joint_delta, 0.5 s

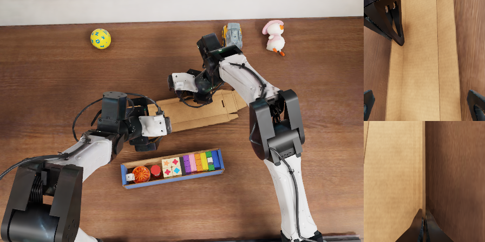R joints 20 146 119 -55 -35 -78, 453 11 17, -9 59 -80, 99 16 1, 3. L joints -12 100 43 6 27 70, 368 95 56, 46 -56 -69, -87 -14 -47, 100. Camera 33 30 896, 37 -1 -93, -3 -100 0

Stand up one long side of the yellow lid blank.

R497522504497541497497 L495473487508485501499
